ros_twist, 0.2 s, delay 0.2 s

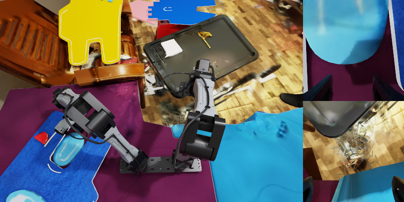R 318 -175 130, 32 -8 -95, -25 -97 0, 98. L 181 419 42, -32 19 -93, 50 87 0, 50. Camera -104 29 838, 48 1 -88, -2 -100 -2

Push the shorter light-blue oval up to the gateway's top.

right_twist: {linear: {x: 0.000, y: 0.000, z: 0.000}, angular: {x: 0.00, y: 0.00, z: 0.00}}
right_gripper: {position: 0.098}
left_twist: {linear: {x: -0.003, y: 0.003, z: 0.100}, angular: {x: 0.19, y: 0.37, z: 0.00}}
left_gripper: {position: 0.050}
